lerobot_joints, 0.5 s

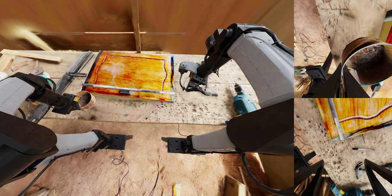R joints -3 99 92 -81 -9 -74, 320 -221 180, 4 15 -99, 95 -32 -1, 97. L joints 47 87 62 -66 0 -34, 168 409 98, -2 -3 -100, 99 -15 -1, 5. Camera 51 -4 568, 40 2 -92, 5 -100 0
{"right_j1.pos": -3.2, "right_j2.pos": 98.8, "right_j3.pos": 92.1, "right_j4.pos": -81.4, "right_j5.pos": -9.1, "right_j6.pos": -74.4, "right_grip.pos": 99, "left_j1.pos": 47.0, "left_j2.pos": 87.1, "left_j3.pos": 61.6, "left_j4.pos": -66.4, "left_j5.pos": 0.2, "left_j6.pos": -34.4, "left_grip.pos": 5}

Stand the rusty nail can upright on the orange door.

{"right_j1.pos": -3.2, "right_j2.pos": 98.8, "right_j3.pos": 92.1, "right_j4.pos": -81.4, "right_j5.pos": -9.1, "right_j6.pos": -74.4, "right_grip.pos": 100, "left_j1.pos": 46.6, "left_j2.pos": 86.9, "left_j3.pos": 61.9, "left_j4.pos": -65.4, "left_j5.pos": -0.1, "left_j6.pos": -34.8, "left_grip.pos": 0}
